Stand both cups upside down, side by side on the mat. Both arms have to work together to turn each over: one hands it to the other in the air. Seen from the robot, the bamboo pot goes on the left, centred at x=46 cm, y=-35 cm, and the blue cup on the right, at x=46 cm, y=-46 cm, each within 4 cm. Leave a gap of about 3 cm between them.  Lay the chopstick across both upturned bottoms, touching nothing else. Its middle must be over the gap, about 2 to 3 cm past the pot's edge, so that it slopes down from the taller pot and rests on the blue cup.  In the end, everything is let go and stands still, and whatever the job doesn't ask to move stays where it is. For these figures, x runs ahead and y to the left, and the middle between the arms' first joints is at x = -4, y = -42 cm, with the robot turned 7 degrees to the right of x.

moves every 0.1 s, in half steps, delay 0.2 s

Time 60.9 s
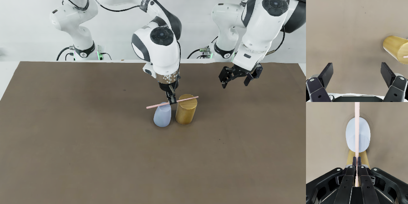C554 R524689384517598503484499599005e435600471 L584670390499600501401499485088e613585505

R519502512501500490496 L501500516
R519498512501500490496 L501500516
R519496512502500492496 L500498514
R519496512501500490496 L500498514
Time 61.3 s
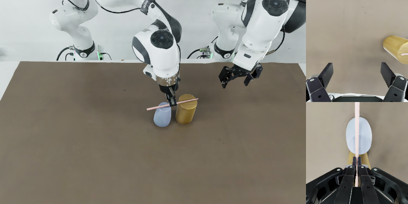C554 R524691384517598503484499599005e435600470 L585670391499600501401499485088e613585506

R519496512501500490496 L500498514
R519496512501500490496 L500500514
R519496512501500490496 L500500514
R519496512502500492496 L501500513
R514496510500500493496 L500500512
R508496509 L500500512
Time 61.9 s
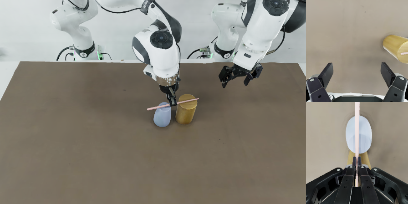C554 R525691384519598504485499599005e436600470 L584670391499600501401499485088e613585506

R507496507 L501500509
R505496508 L501498506
R505496508
R503496508
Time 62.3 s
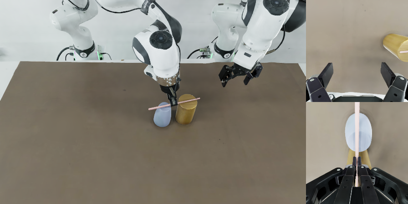C554 R526691384520598504486499599005e436600471 L585670392498600502401499486088e613585507

R503494508
R503496508
R503496508
R501496509
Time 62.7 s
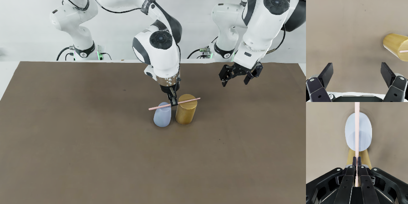C554 R526691384521598504486499599005e436600471 L585670392498600502401498486088e613585507

R501496509
R500496507
R500496507
R500496507
R500496507
R500496507
R500496507
R500496507
R498496504
